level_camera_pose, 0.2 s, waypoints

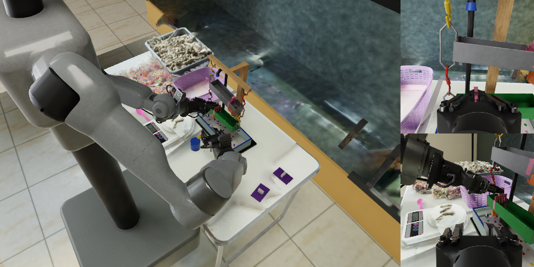R 31 926 779, -27 42 87, 96 0 29, 45. L 74 898 904, 77 41 49, 56 -6 -82, 8. Camera 1059, 0 77 63, 100 0 0
R508731445473542587596500529045 L519724476577541549556494418008

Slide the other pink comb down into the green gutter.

L519724476576543549556493418000
